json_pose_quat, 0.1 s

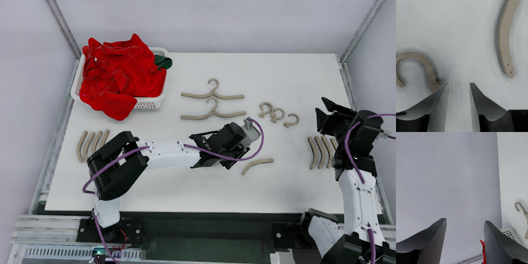R 340 -343 228, 93 -8 -36, -33 23 -92, 40. L 248 -84 49, 41 -53 -74, -81 -59 -2, 25. Camera -156 15 947, 48 2 -87, 3 -100 -1
{"right": {"position": [0.340, -0.343, 0.228], "rotation": [0.423, -0.493, 0.660, -0.378], "gripper": 0.040}, "left": {"position": [0.248, -0.084, 0.049], "rotation": [0.154, 0.830, -0.427, 0.323], "gripper": 0.025}}

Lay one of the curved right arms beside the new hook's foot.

{"right": {"position": [0.340, -0.343, 0.229]}, "left": {"position": [0.249, -0.124, 0.064], "rotation": [0.185, 0.798, -0.453, 0.351], "gripper": 0.024}}
